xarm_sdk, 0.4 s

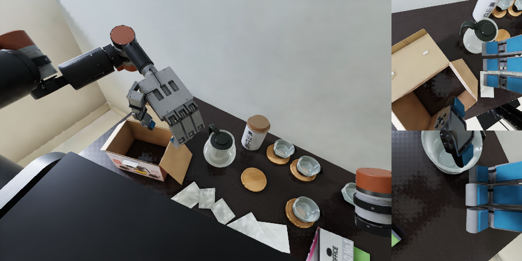R 557 -421 28, -13 19 -97, -20 96 21, 0, tips -98 -73 130, -82 -85 115, -50 -87 91, -27 -104 89. L 410 270 223, 16 23 -96, 9 -97 -22, 56, tips -101 60 139, -109 131 141, -81 146 139, -51 155 133. Base. Head 24 52. Camera 124 25 682, 56 26 -79, 41 -91 0
right.set_servo_cartesian([556.6, -421.4, 27.7, 167.9, -5.0, -166.9])
right.set_gripper_position(0)
right.move_thumb(-98.4, -73.3, 130.0)
right.move_index(-82.1, -85.0, 114.9)
right.move_middle(-49.9, -87.0, 91.3)
right.move_ring(-26.5, -104.0, 89.0)
left.set_servo_cartesian([409.6, 269.6, 223.3, -167.3, -10.2, 3.1])
left.set_gripper_position(329)
left.move_thumb(-100.5, 60.1, 138.6)
left.move_index(-108.7, 130.6, 141.0)
left.move_middle(-81.2, 145.8, 139.3)
left.move_ring(-50.6, 154.9, 133.4)
base.move(0.0, 0.0, 0.0)
head.move(24.0, 51.9)

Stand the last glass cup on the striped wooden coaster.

right.set_servo_cartesian([555.6, -421.5, 67.8, 167.9, -5.0, -166.9])
right.move_thumb(-98.4, -73.4, 129.9)
right.move_middle(-50.0, -87.3, 91.7)
right.move_ring(-26.6, -104.2, 89.5)
left.set_gripper_position(336)
left.move_thumb(-100.4, 60.5, 138.4)
left.move_index(-108.7, 130.5, 140.9)
left.move_middle(-81.1, 145.6, 139.3)
left.move_ring(-50.5, 154.6, 133.3)
